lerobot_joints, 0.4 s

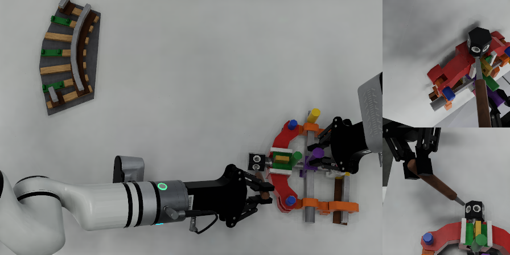R joints 37 73 43 64 -65 60 -90, 323 -196 98, -1 52 -86, 100 2 -1, 19. L joints -62 -96 16 -82 -87 -39 55, 250 -97 139, 15 -90 -40, 82 -11 56, 13. Camera 110 14 790, 35 0 -93, 0 -100 0
{"right_j1.pos": 37.4, "right_j2.pos": 73.4, "right_j3.pos": 42.7, "right_j4.pos": 63.5, "right_j5.pos": -65.1, "right_j6.pos": 59.5, "right_j7.pos": -89.7, "right_grip.pos": 29, "left_j1.pos": -62.4, "left_j2.pos": -96.1, "left_j3.pos": 16.4, "left_j4.pos": -82.0, "left_j5.pos": -86.7, "left_j6.pos": -38.9, "left_j7.pos": 55.0, "left_grip.pos": 21}

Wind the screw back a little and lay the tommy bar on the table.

{"right_j1.pos": 37.8, "right_j2.pos": 73.3, "right_j3.pos": 42.7, "right_j4.pos": 63.6, "right_j5.pos": -65.3, "right_j6.pos": 59.2, "right_j7.pos": -89.2, "right_grip.pos": 0, "left_j1.pos": -63.6, "left_j2.pos": -94.3, "left_j3.pos": 13.4, "left_j4.pos": -83.2, "left_j5.pos": -91.2, "left_j6.pos": -37.8, "left_j7.pos": 41.2, "left_grip.pos": 0}
